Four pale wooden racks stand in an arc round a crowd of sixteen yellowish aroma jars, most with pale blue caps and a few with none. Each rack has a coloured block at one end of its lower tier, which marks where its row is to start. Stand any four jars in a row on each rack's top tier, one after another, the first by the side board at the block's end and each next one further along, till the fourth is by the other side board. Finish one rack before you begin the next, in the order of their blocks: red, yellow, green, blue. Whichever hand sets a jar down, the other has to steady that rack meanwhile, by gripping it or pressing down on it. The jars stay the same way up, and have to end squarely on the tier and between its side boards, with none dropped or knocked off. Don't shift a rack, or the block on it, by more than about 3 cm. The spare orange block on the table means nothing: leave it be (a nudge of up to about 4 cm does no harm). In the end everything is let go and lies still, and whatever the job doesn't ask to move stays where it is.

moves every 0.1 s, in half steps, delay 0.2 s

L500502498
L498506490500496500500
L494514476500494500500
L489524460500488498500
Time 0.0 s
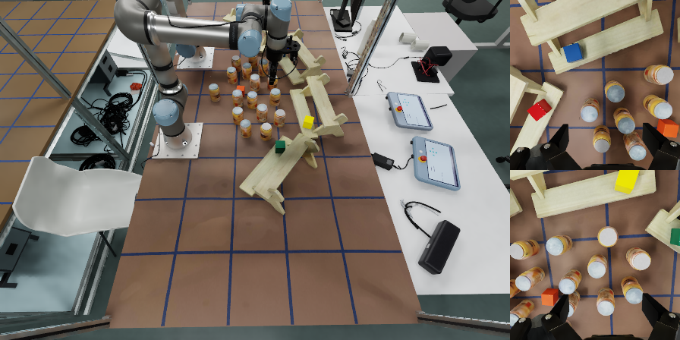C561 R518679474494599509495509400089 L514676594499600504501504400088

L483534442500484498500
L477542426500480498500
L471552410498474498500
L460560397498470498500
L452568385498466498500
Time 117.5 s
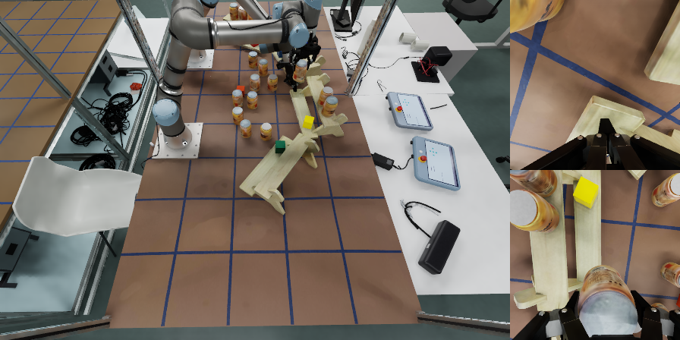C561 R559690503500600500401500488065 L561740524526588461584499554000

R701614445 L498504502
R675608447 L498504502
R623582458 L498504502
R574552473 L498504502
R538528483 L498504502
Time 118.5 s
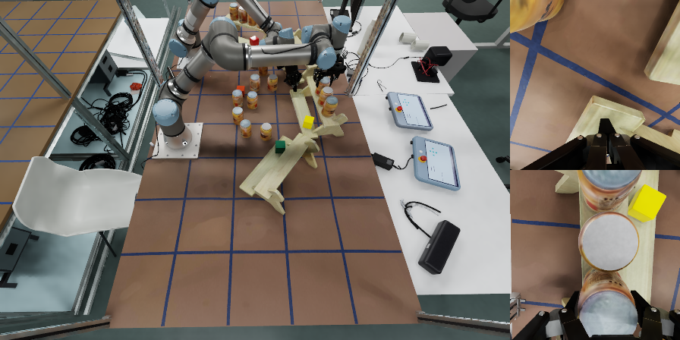C561 R591708494500600500401500488065 L561740524526588461584499554000

R494494502 L498504502
R494494502 L498504502
R496492502 L498504502
R498496502 L498504502
L498504502
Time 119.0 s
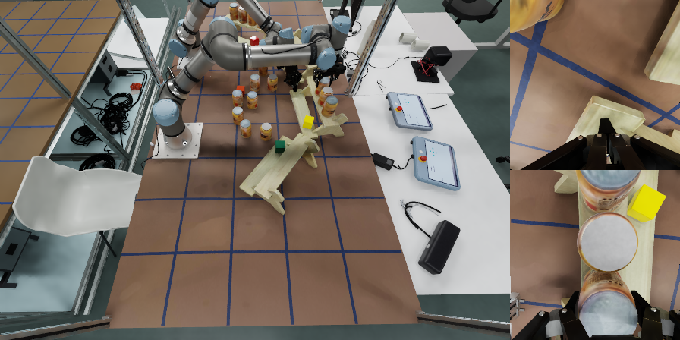C561 R590707494500600500401500488065 L561740524526588461584499554000

L498504502
L498504502
L498504502
R502504500 L498504502
R500506500 L498504502
R500508500 L498504502
R500510498 L498504502
R498510498 L498504502
R498510498 L498504502
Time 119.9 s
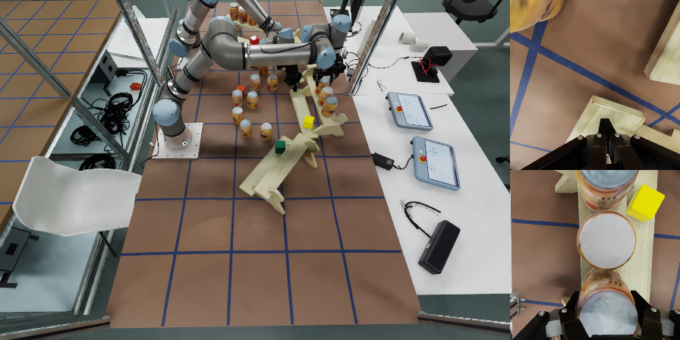C561 R590707495500600500401500488065 L561740524526588461584499554000

R498508498 L498504502
R498508498 L498504502
R500508498 L498504502
R500508498 L498504502
R500508498 L498504502
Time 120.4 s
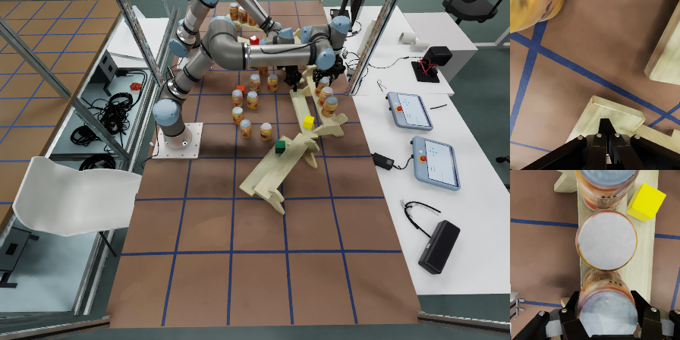C561 R590708495500600500401500488065 L561740524526588461584499554000

R498508498 L498504502
R498510498 L498504502
R498510498 L498504502
R498508498 L498504502
R500508498 L498504502
R500500500 L498504502
L498504502
L498504502
L498504502
L498504502
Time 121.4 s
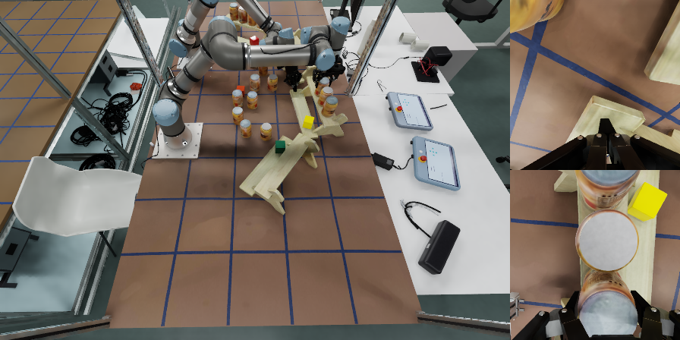C561 R590709495500600500401500488065 L561740524526588461584499554000

R500500500500500500524 L498504502
R500500500500500500524 L498504502
R498484500500500500524 L498504502
R498468500500500500524 L498504502
R488426494500498500518 L498504502
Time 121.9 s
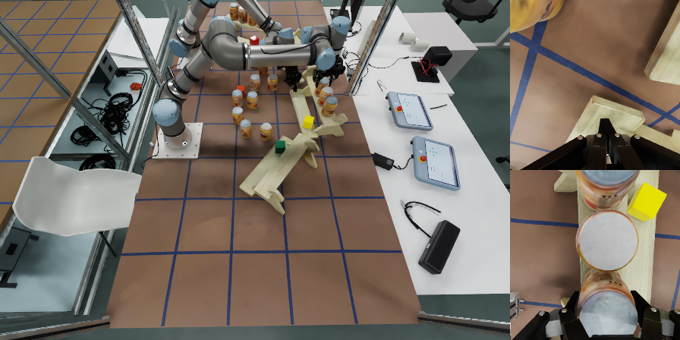C561 R590708495500600500401500488078 L561740524526588461584499554000

R476390488500496500500 L498504502
R458374479500492498500 L498504502
R442370471500490498500 L498504502
R450402475500492498500 L498504502
R460436481500494500500 L498504502
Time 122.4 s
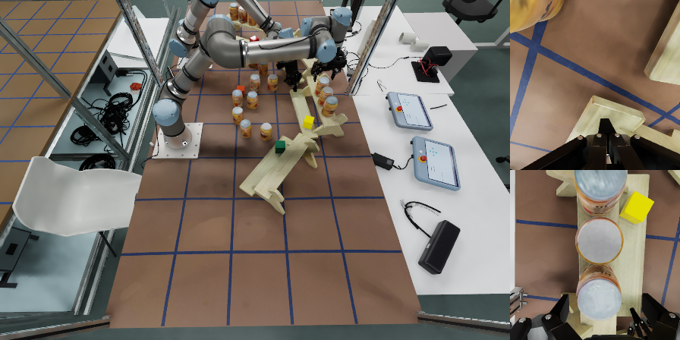C561 R587696493500600500401500485089 L561740524526588461584499554000

R476464486 L498504502
R486480492 L498504502
R494490494 L498504502
R496494496 L498504502
R498496498 L498504502
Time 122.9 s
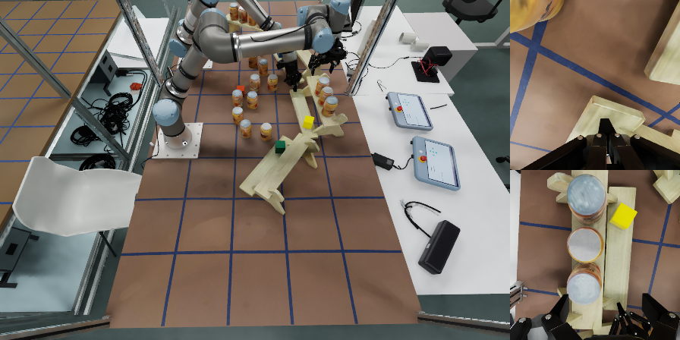C561 R582688491500600500401500483089 L561740524526588461584499554000

L498504502
L498504502
L498504502
L498504502
L498504502
R498504502 L498504502
R490508508500496500500 L498504502
R476518516500494500500 L498504502
R460526527500490500500 L498504502
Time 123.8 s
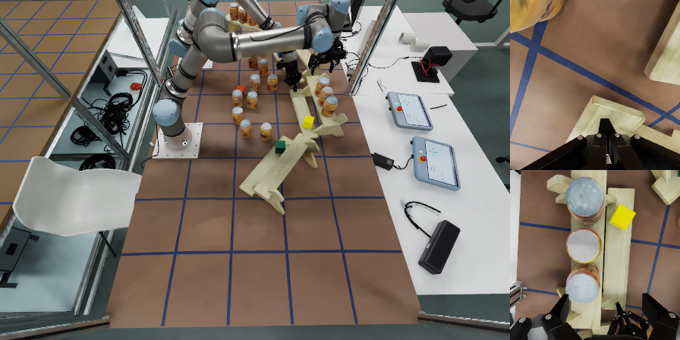C561 R582688491500600500401500483089 L561740524526588461584499554000

R441536537500486500500 L498504502
R421548545500482500500 L498504502
R399560552500478500500 L498504502
R377570554500474500500 L498504502
R355580556500472500500 L498504502
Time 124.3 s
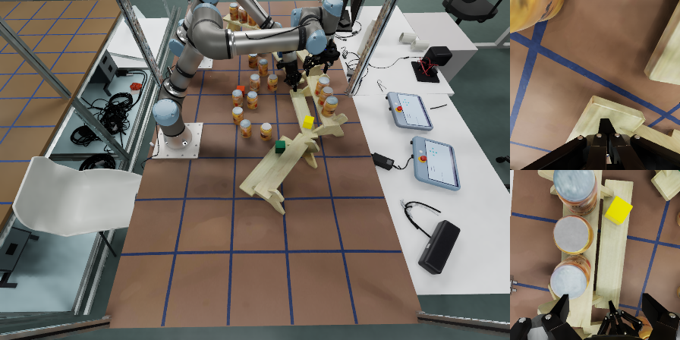C561 R574693495500600500403500476089 L561740524526588461584499554000

R337590554500470500500 L498504502
R319596551500468500500 L498504502
R303602545500468500500 L498504502
R293604537500468500500 L498504502
R284604529500468500500 L498504502
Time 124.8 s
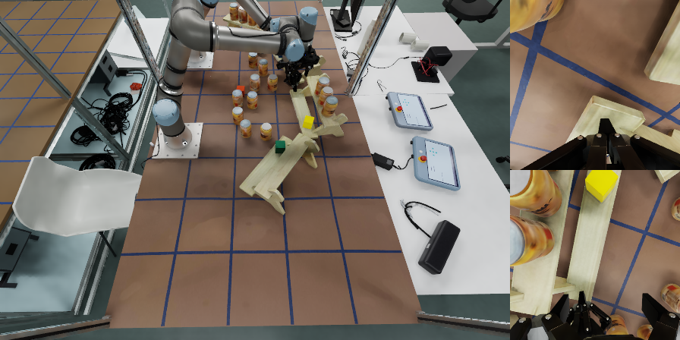C561 R550706504500600500408500462089 L561740524526588461584499554000

R284602519500470500500 L498504502
R288598511500470500500 L498504502
R298592505500474500500 L498504502
R314582499500476500500 L498504502
R338572496500480500500 L498504502
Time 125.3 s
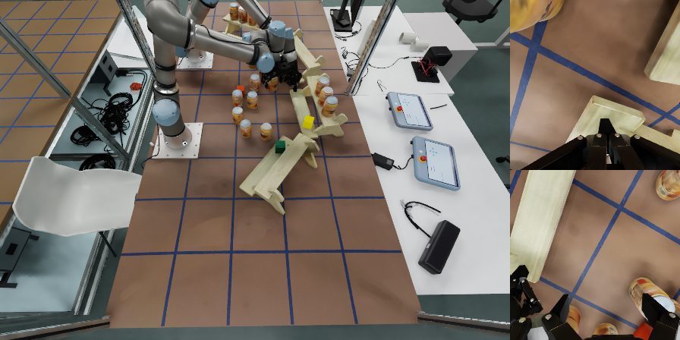C561 R516722507500600500415500447089 L561740524526588461584499554000

R366558494500482500500 L498504502
R402542495500488500500 L498504502
R438526497500492500500 L498504502
R464516499 L498504502
R482508500 L498504502
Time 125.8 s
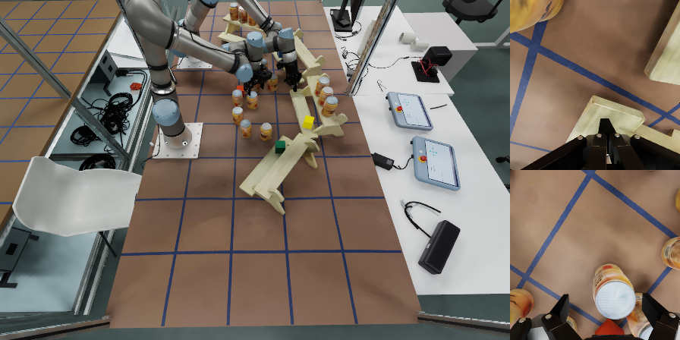C561 R498730506500600500420499440089 L561740524526588461584499554000

R492504500 L498504502
R496502500 L498504502
L498504502
L498504502
L498504502
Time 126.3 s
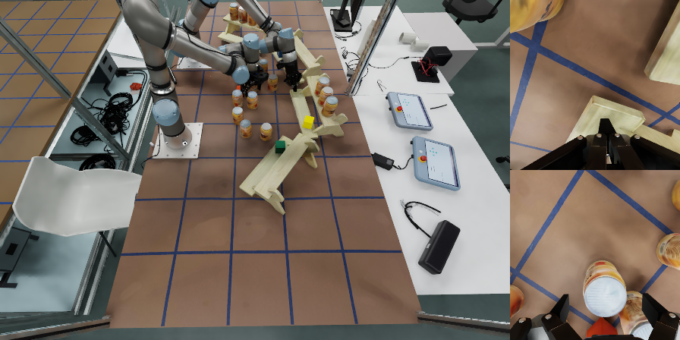C561 R495731506500600500420500439089 L561740524526588461584499554000

L498504502
L498504502
R500522500 L498504502
R500564500 L498504502
R498586500 L498504502
R498576498 L498504502
R498554498 L498504502
R498532498 L498504502
R500518498 L498504502
R500510498 L498504502
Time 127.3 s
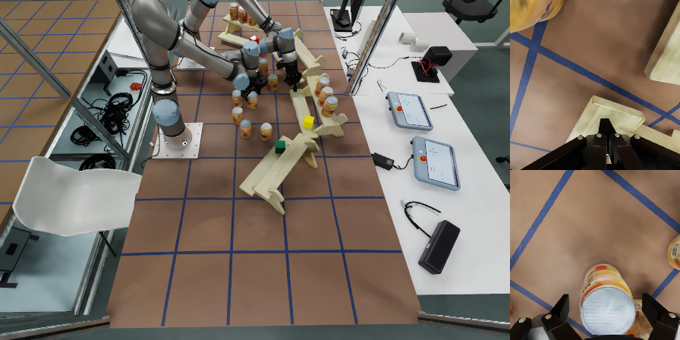C561 R495741506500600500420500439089 L561740524526588461584499554000

R500504498 L498504502
L498504502
L498504502
L498504502
L498504502
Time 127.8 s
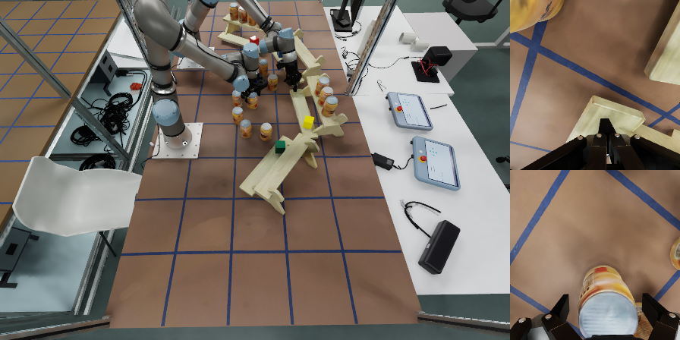C561 R495742506500600500420500439088 L561740524526588461584499554000

R500496502500500500460 L498504502
R500496502500500500460 L498504502
R502492502500500498460 L498504502
R502490502 L498504502
R504478502500500498460 L498504502
R504464502500500500460 L498504502
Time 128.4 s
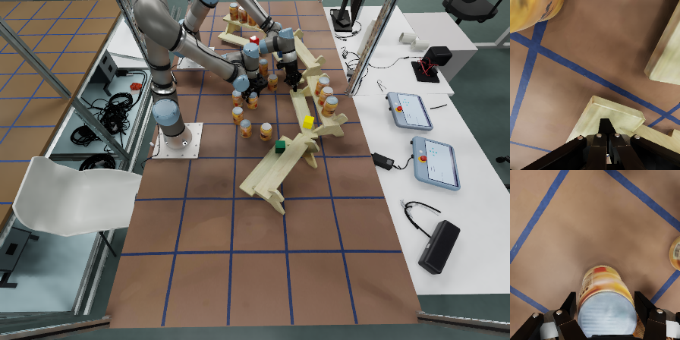C561 R495741506500600500420499440065 L561740524526588461584499554000

R522424502500502500460 L498504502
R536386503500506500460 L498504502
R560360505500510500490 L498504502
R580346505500514500490 L498504502
R598344507500516500490 L498504502
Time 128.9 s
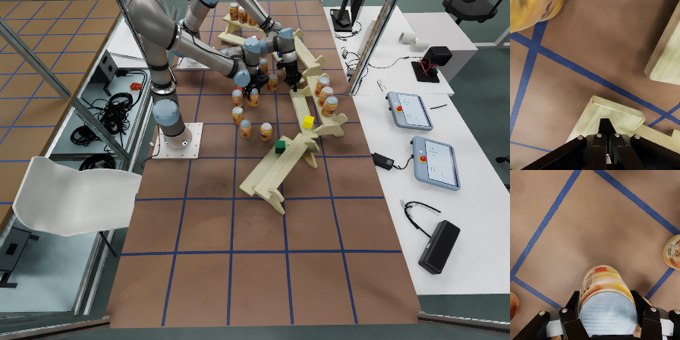C561 R498731507500600500420499441065 L561740524526588461584499554000

R580382505500512500490 L498504502
R588384505500514500490 L498504502
R598388507500516500490 L498504502
R614382508500518500490 L498504502
R630378508500522500490 L498504502
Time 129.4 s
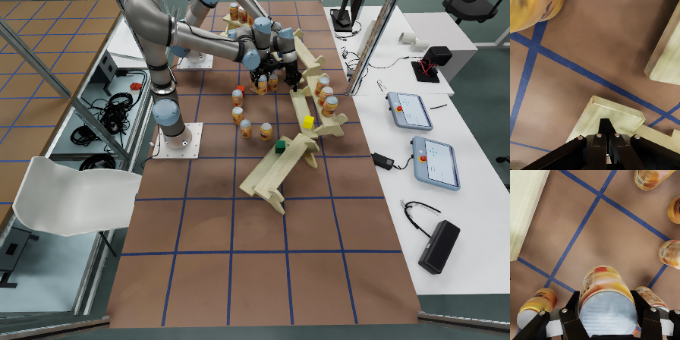C561 R511711507499600500416499447065 L561740524526588461584499554000

R638376510500522500490 L498504502
R608406506500518500490 L498504502
R612408506500518500490 L498504502
R618410508500520500490 L498504502
R624408508500520500490 L498504502
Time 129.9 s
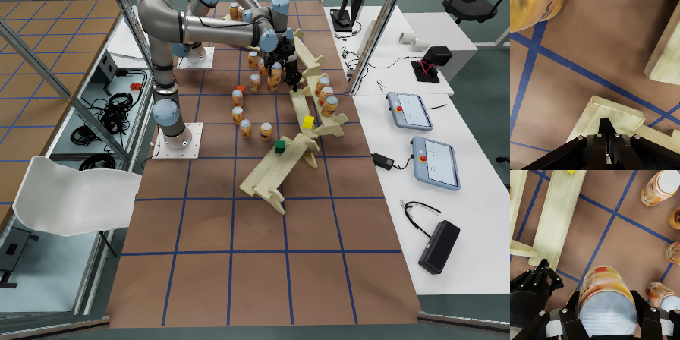C561 R529694509499600500410499456065 L561740524526588461584499554000

R630408508500522500490 L498504502
R598430507500516500490 L498504502
R568454505500512500490 L498504502
R538476501500506500490 L498504502
R520490502 L498504502
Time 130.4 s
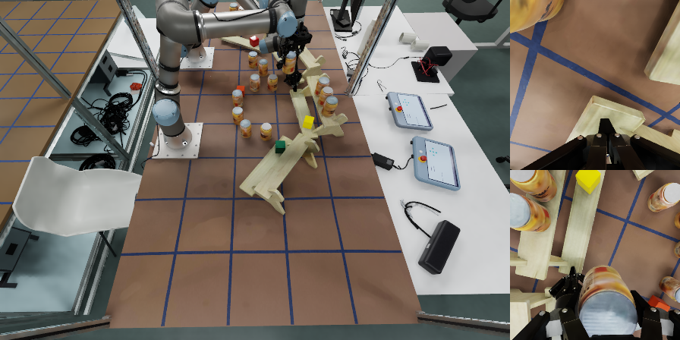C561 R547680510500600500406499465065 L561740524526588461584499554000

R510498500 L498504502
R506502500 L498504502
R504502500 L498504502
L498504502
L498504502
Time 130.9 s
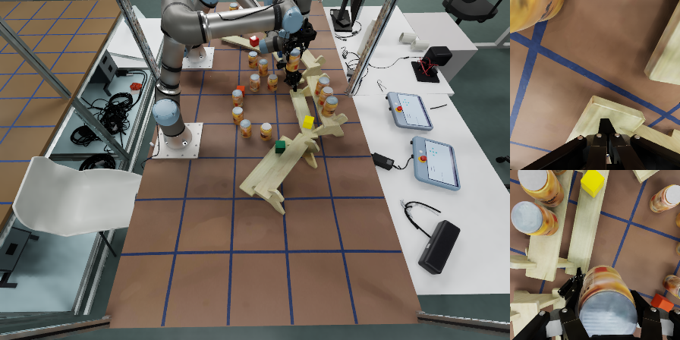C561 R549679510500600500406499466065 L561740524526588461584499554000

L498504502
L498504502
R518510502500502500490 L498504502
R568534507500510500490 L498504502
R632572514500520500490 L498504502
R690614517500530498490 L498504502
R720650517500536498490 L498504502
R676628511500530500490 L498504502
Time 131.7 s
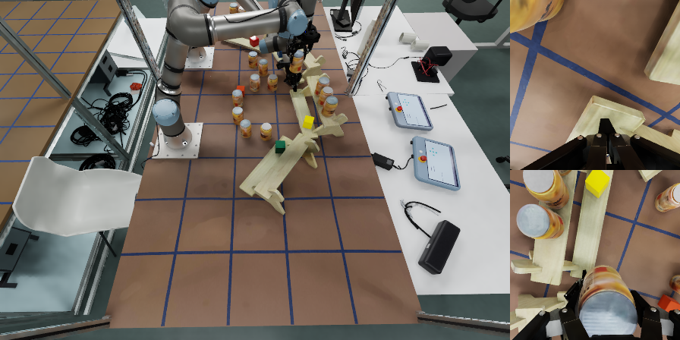C561 R559684511499600500404499471065 L561740524526588461584499554000

R662632508500528500490 L498504502
R622610504500522500490 L498504502
R584580503500514500490 L498504502
R552552501500510500490 L498504502
R528528502 L498504502
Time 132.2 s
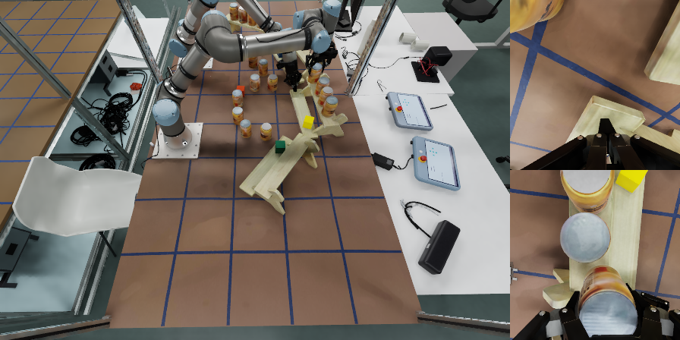C561 R584704513500600500401500485065 L561740524526588461584499554000

R512514500 L498504502
R506506500 L498504502
L498504502
L498504502
L498504502
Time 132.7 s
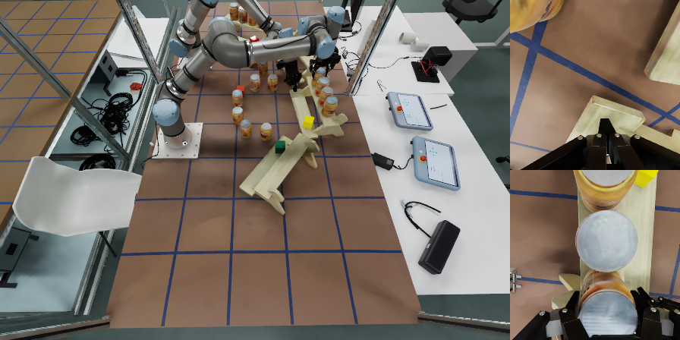C561 R588707513500600500401500487065 L561740524526588461584499554000

L498504502
L498504502
R498502500 L498504502
R498504500 L498504502
R498506500 L498504502
R500506500 L498504502
R500504500 L498504502
R500502500 L498504502
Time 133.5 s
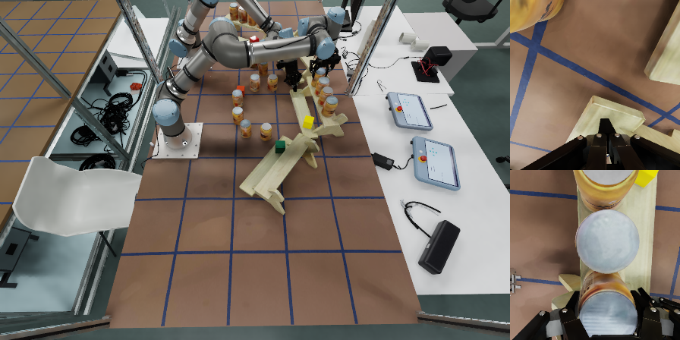C561 R588708513499600500401499488065 L561740524526588461584499554000

R500504500 L498504502
L498504502
R500504500 L498504502
L498504502
R500500500 L498504502
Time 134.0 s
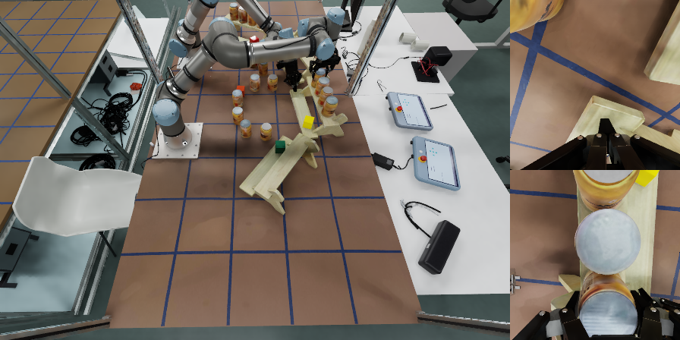C561 R588709513500600500401500488065 L561740524526588461584499554000

L498504502
R500498500 L498504502
L498504502
R500496500500500500524 L498504502
R500496500500500500524 L498504502
R500480498500500500524 L498504502
R498466498500500500524 L498504502
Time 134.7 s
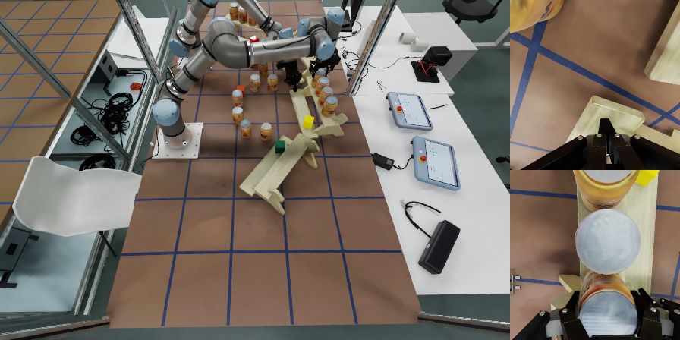C561 R588709513500600500401500488065 L561740524526588461584499554000

R490428484500504500518 L498504502
R482396472500508500500 L498504502
R467374450500514500500 L498504502
R457362433500518500500 L498504502
R447372419500520500500 L498504502
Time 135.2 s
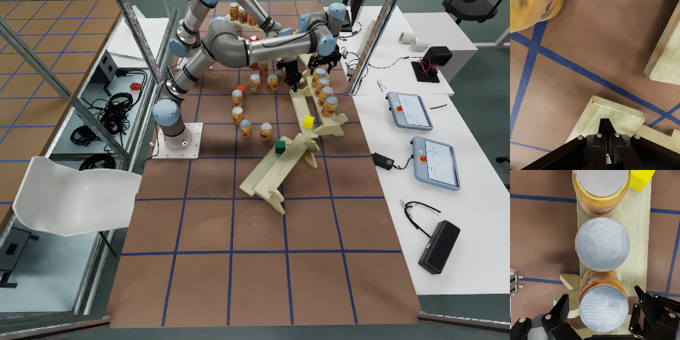C561 R586698510499600500400499490089 L561740524526588461584499554000

R443384413500522500500 L498504502
R453418433500518500500 L498504502
R467446452500512500500 L498504502
R480470474500508500500 L498504502
R490486486 L498504502
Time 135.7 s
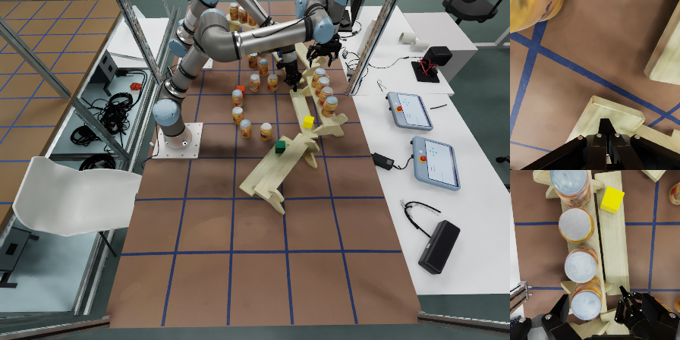C561 R579683499499600500400499500089 L561740524526588461584499554000

R494494494 L498504502
R496498496 L498504502
L498504502
L498504502
L498504502
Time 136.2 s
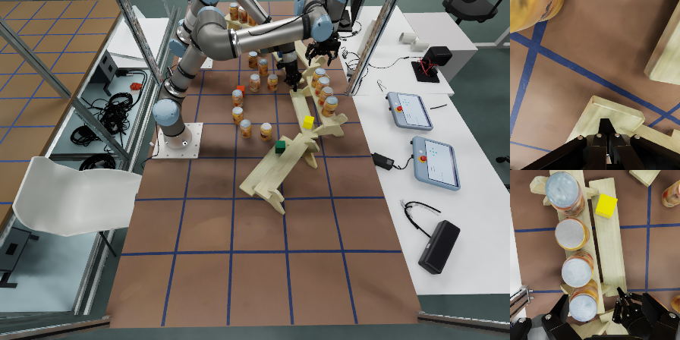C561 R578681498499600500400499501089 L561740524526588461584499554000

L498504502
L498504502
R500502498 L498504502
R498508488500502500500 L498504502
R494518470500506500500 L498504502
R487530450500512500500 L498504502
R477542428500518500500 L498504502
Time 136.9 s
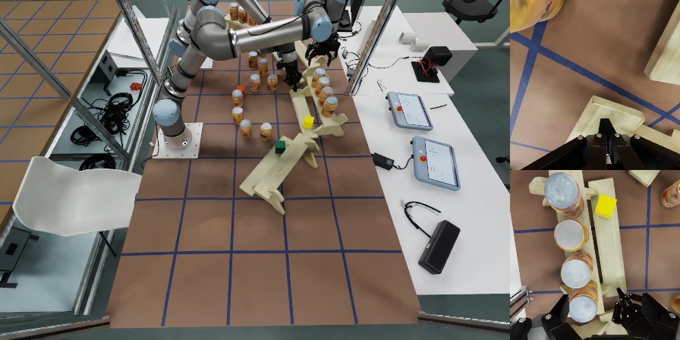C561 R578682497499600500400499502089 L561740524526588461584499554000

R465556409500524500500 L498504502
R450570393500528500500 L498504502
R432584381500532500500 L498504502
R414594371500536500500 L498504502
R394604368500538500500 L498504502
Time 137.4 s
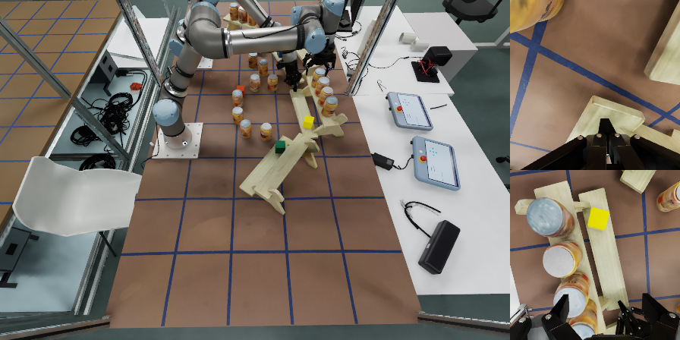C561 R573689484499600500401499513089 L561740524526588461584499554000

R376612366500540500500 L498504502
R358618370500540500500 L498504502
R342620376500542500500 L498504502
R330620389500540500500 L498504502
R322618401500540500500 L498504502
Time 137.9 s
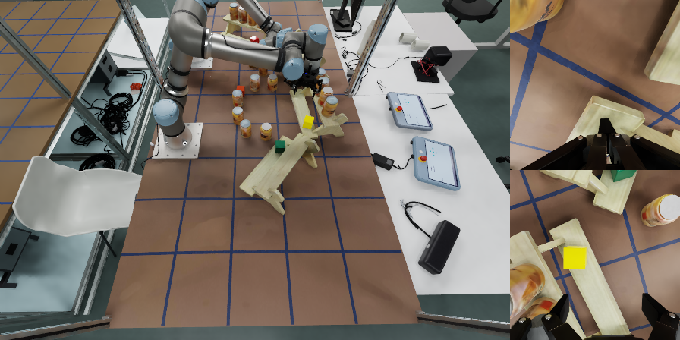C561 R556706464499600500406499533089 L561740524526588461584499554000

R323612415500538500500 L498504502
R327604429500534500500 L498504502
R339594442500530500500 L498504502
R357580456500526500500 L498504502
R381566468500522500500 L498504502
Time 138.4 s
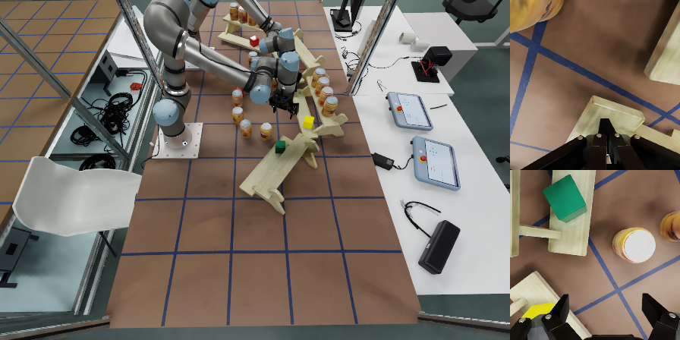C561 R530723450499600500414500551089 L561740524526588461584499554000

R412548479500516500500 L498504502
R444530487500510500500 L498504502
R468518492 L498504502
R484510496 L498504502
R492504498 L498504502
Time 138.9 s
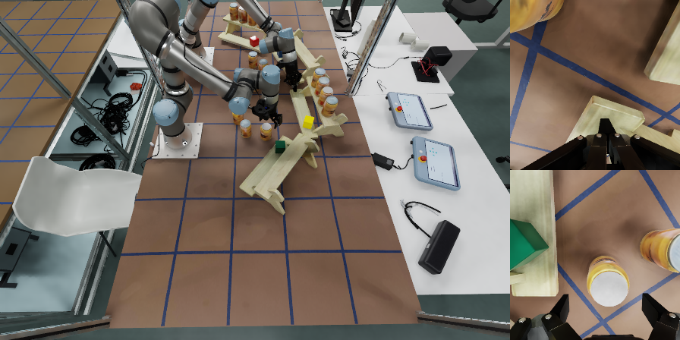C561 R515731446500600500419500559089 L561740524526588461584499554000

R496502500 L498504502
L498504502
L498504502
L498504502
L498504502
R500522500 L498504502
R500564500 L498504502
R498586500 L498504502
R496576500 L498504502
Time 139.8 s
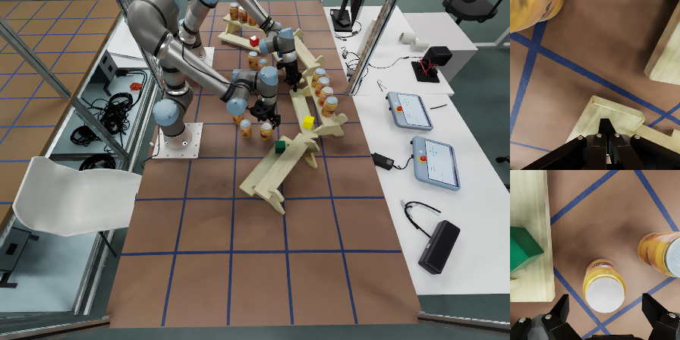C561 R514732446500600500419500559089 L561740524526588461584499554000

R496556500 L498504502
R498532500 L498504502
R498518500 L498504502
R500510500 L498504502
R500506500 L498504502
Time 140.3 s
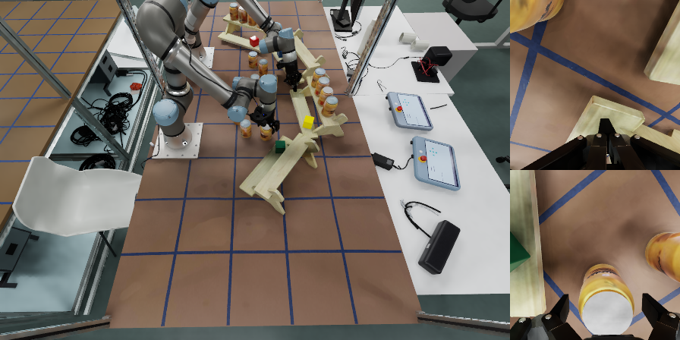C561 R514741446500600500419500559089 L561740524526588461584499554000

L498504502
L498504502
L498504502
L498504502
L498504502
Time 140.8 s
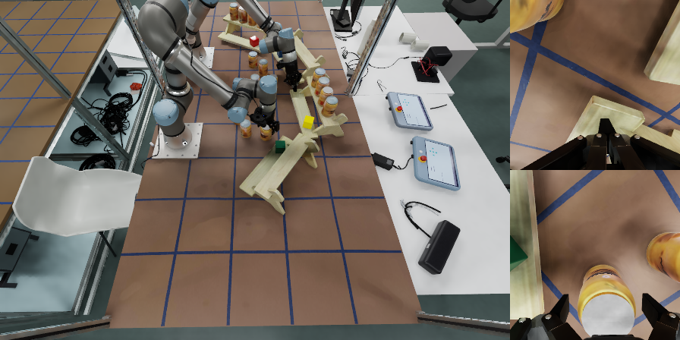C561 R514742446500600500419500559089 L561740524526588461584499554000

R500496500500500500460 L498504502
R500496500500500500460 L498504502
R500494500500500500460 L498504502
R500490500 L498504502
R502478498500500498460 L498504502
R502468496500500498460 L498504502
